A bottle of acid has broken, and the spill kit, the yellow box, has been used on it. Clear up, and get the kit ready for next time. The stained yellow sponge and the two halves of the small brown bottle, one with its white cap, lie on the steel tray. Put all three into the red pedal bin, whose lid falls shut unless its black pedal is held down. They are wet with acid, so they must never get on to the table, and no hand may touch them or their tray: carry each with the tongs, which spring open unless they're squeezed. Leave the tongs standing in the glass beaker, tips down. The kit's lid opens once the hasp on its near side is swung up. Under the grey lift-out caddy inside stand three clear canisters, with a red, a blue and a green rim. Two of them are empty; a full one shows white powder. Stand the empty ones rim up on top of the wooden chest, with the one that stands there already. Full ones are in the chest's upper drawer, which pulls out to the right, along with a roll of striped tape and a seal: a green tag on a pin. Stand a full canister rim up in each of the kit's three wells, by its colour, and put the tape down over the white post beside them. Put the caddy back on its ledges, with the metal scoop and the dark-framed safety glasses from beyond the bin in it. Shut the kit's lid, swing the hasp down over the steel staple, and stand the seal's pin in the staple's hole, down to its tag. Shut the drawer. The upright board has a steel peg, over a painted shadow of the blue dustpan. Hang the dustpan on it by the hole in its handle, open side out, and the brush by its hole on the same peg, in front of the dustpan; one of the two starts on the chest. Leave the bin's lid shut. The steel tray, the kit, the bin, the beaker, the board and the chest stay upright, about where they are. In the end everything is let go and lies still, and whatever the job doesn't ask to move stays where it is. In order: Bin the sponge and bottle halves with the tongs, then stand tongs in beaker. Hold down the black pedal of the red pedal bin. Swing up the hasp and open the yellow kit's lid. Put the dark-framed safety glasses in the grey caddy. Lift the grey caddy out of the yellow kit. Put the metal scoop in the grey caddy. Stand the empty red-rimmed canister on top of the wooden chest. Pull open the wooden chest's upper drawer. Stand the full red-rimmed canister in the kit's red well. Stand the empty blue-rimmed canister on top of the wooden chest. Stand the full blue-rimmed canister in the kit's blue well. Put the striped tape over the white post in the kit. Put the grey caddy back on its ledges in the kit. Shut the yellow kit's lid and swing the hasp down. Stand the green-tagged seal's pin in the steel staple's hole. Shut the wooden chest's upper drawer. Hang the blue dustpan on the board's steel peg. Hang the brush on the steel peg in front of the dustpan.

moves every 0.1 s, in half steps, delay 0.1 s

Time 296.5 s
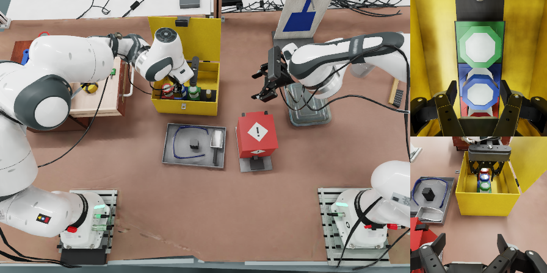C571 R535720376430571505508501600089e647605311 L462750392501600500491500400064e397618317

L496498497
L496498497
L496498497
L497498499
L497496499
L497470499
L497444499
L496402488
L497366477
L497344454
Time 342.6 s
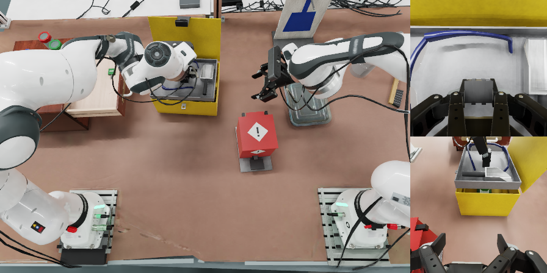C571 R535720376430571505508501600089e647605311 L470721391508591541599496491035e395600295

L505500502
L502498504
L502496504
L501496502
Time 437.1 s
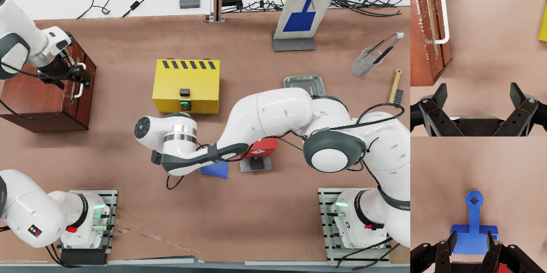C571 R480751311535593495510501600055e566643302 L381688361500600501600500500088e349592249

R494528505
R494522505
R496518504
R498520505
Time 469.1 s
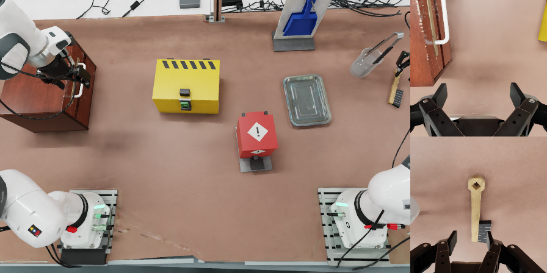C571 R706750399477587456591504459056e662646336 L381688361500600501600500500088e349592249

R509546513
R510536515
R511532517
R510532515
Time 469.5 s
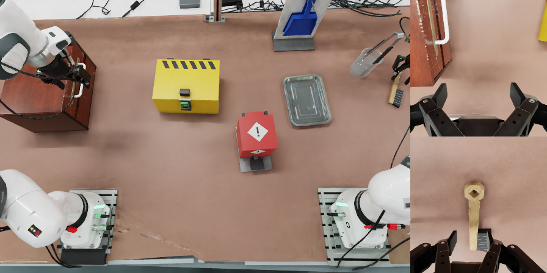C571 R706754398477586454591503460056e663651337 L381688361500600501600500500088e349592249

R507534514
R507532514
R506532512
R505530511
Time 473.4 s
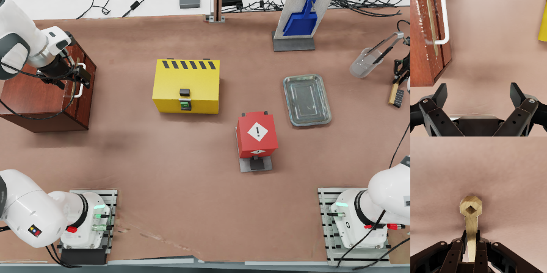C571 R707758399477586455591503458018e664654337 L381688361500600501600500500088e349592249

R473340455503498501490
R466328446505496502490
R459330438507492501490
R455336429507490501490
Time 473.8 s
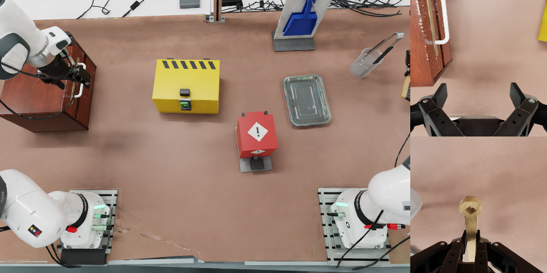C571 R706737397479587456591501458018e660638333 L381688361500600501600500500088e349592249

R449344430509488500490
R445350431511486499490
R431356443514484497490
R419362456519484497490
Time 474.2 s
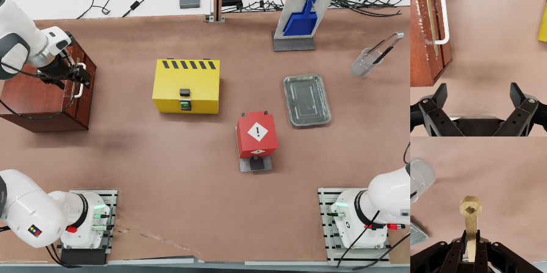C571 R701713390483589458592500461018e653618323 L381688361500600501600500500088e349592249

R400374474523482497490
R387386490527482495490
R375402505530484494490
R367416516531484491490
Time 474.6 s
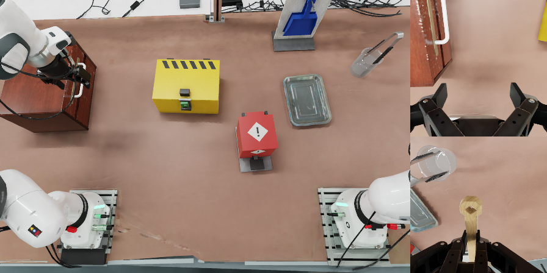C571 R688693388487593466595501469018e645603309 L381688361500600501600500500088e349592249

R378432519529486492490
R392444517528486493490
R407452516524488495490
R437466509519492497490
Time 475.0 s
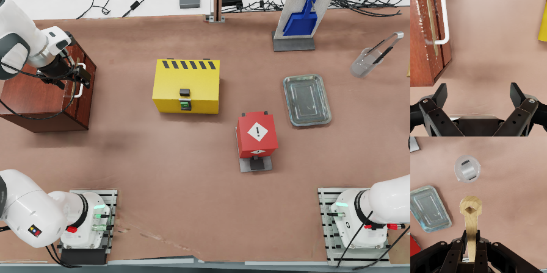C571 R668681393493597478597502476018e639595296 L381688361500600501600500500088e349592249

R437470512521492496490
R432472516522492495490
R417470522526490494490
R429472516521492494490
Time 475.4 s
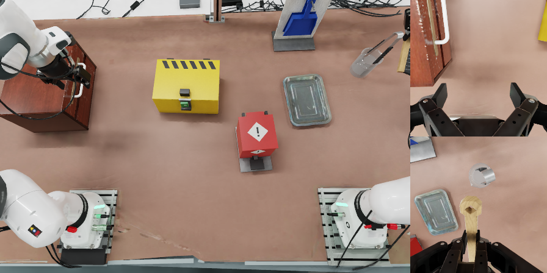C571 R659678396495599487598502480018e637593290 L381688361500600501600500500088e349592249

R425476516524492495490
R422482519527492495490
R427486519527492495490
R418494519529490495490
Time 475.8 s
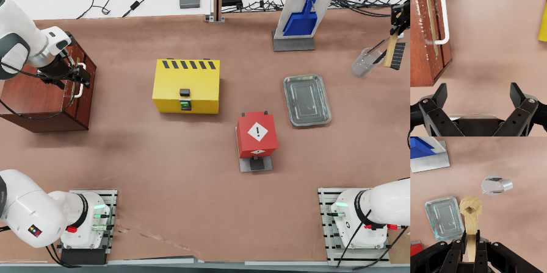C571 R648676401497600497599502484018e636591285 L381688361500600501600500500088e349592249

R414498521531490495490
R433498514525492496490
R432506512525492496490
R430510517528492497490
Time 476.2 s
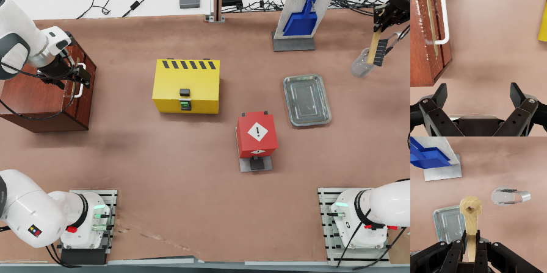C571 R637677405499600508599502488018e634590281 L381688361500600501600500500088e349592249

R445508515523494497490
R439516513526494498490
R435520517528494497490
R447514511524496499490
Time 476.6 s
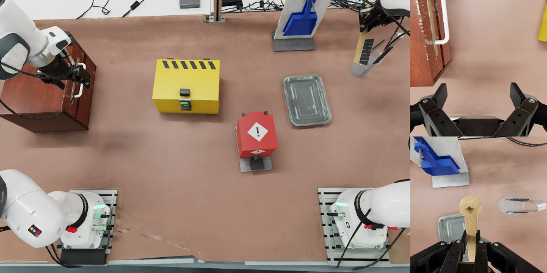C571 R629681409499598518600502491018e633590280 L381688361500600501600500500088e349592249

R441522512526494498490
R438526515528494497490
R452516511524496499490
R443524511524494499490
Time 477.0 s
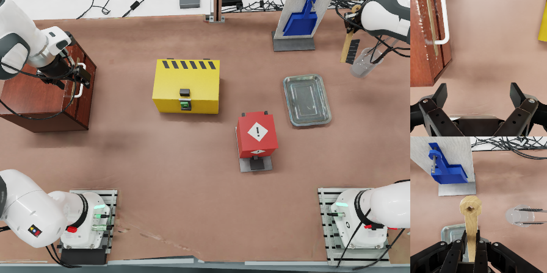C571 R620687413500595530600502494018e632590280 L381688361500600501600500500088e349592249

R440528519527494500490
R450522516524494499490
R443532520524494499490
R438538527527494500490
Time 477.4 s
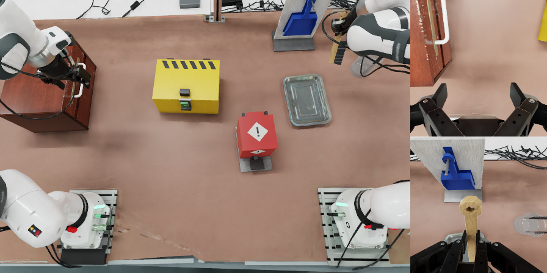C571 R613692415500592540600502497018e631590281 L381688361500600501600500500088e349592249

R447528524522496500490
R440536528523494502490
R438538533525494501490
R442538540526494503490
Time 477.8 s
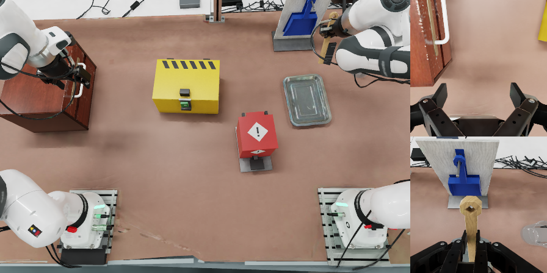C571 R606698419500586551600500499018e630591285 L381688361500600501600500500088e349592249

R446542543524494503490
R460540549522496504490
R471534557521498503490
R479528564520498503490
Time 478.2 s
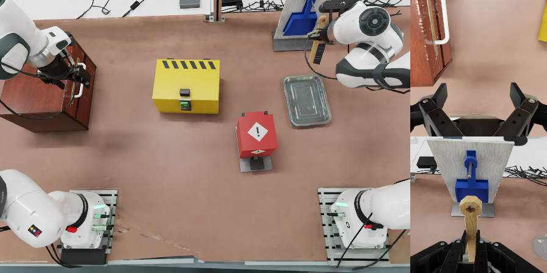C571 R601706423500580560600500501018e628594293 L381688361500600501600500500088e349592249

R479524569520498503490
R479512556515496504490
R477510552513496503490
R477508548511496504490
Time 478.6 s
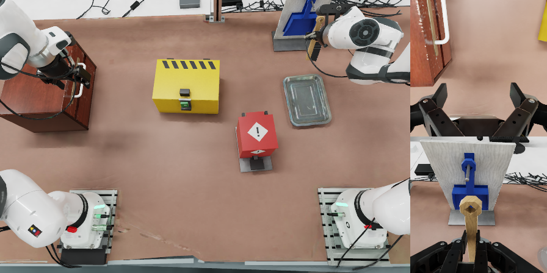C571 R602710429500576565600500500018e625598301 L381688361500600501600500500088e349592249

R476502537508496503490
R478502536508496503490
R479502533508496503490
R479500529506496504490
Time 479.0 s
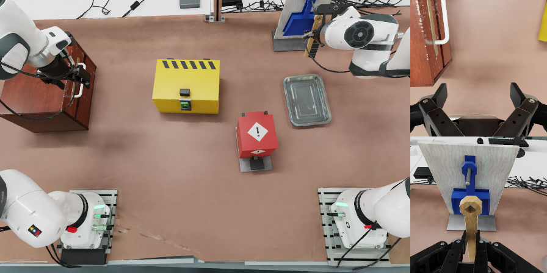C571 R601711433500573568600499500018e622600305 L381688361500600501600500500088e349592249

R481500530506496504490
R480502528504496504490
R481502525504496504490
R481502525504496504490
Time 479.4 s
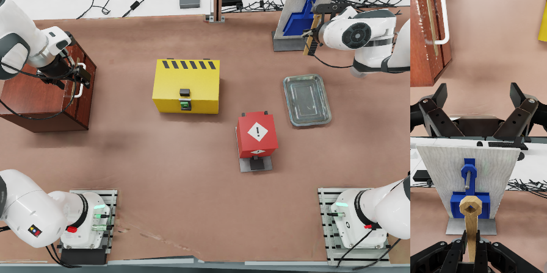C571 R601712436500572569600500500018e620602307 L381688361500600501600500500088e349592249

R480502523504496504490
R479500520504496503490
R479498515502496504490
R480498510502496504490
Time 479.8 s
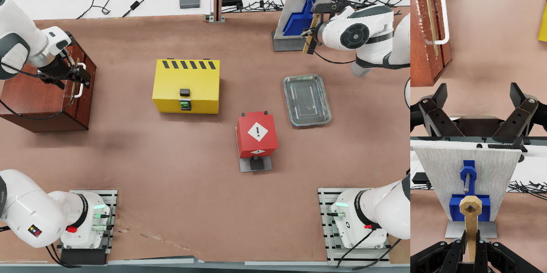C571 R601713438501571571600499500018e619604309 L381688361500600501600500500088e349592249

R481496507500496504490
R482496505500496504490
R482496505500496504490
R485498505
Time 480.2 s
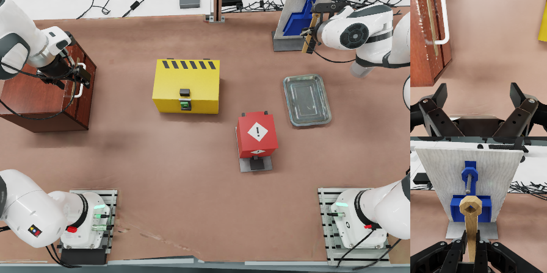C571 R600712438499571571600500501018e619604309 L381688361500600501600500500088e349592249

R489500505
R495500503
hold
hold
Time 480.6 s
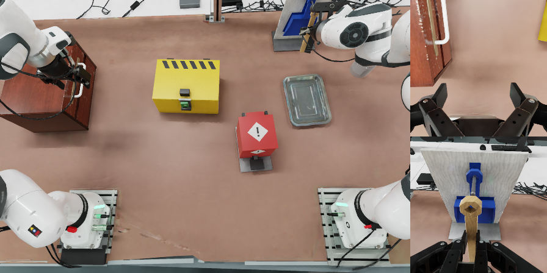C571 R598712439498571571600501502018e618605310 L381688361500600501600500500088e349592249

hold
hold
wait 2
R499500503
R500500509
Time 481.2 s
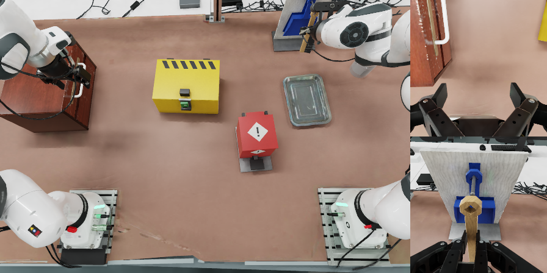C571 R598712439498571571600502501018e618605310 L381688361500600501600500500088e349592249

R501500511
R502502513
R503504514500494496490
R501504515500494496490
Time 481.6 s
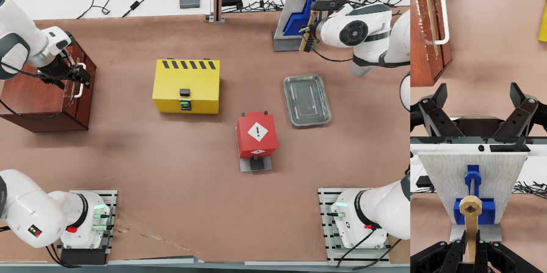C571 R598712440498571571600503500018e618605310 L381688361500600501600500500088e349592249

R502504517500494496490
R502504517500496496490
R504504516
R504504516
